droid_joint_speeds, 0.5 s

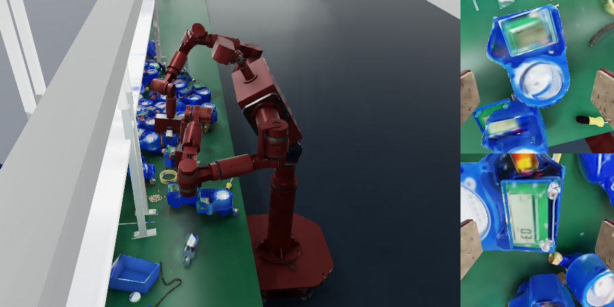R joints 48 105 -38 -64 123 62 -20, 558 -96 163, 10 -1 -99, 99 -8 11, 74. L joints -28 74 -12 -114 -86 99 -82, 490 196 209, 13 -4 -99, -26 -97 1, 74. Base. Head 0 65. Camera 412 1685 1301, -7 -82 -56, -100 8 0

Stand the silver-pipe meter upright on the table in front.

[-0.04, 0.00, 0.06, 0.02, -0.07, 0.04, 0.02, 0.00, 0.00, 0.00, 0.00, 0.00, 0.00, 0.00, 0.00, 0.00, 0.000, 0.000, 0.006, 0.00, 0.00]
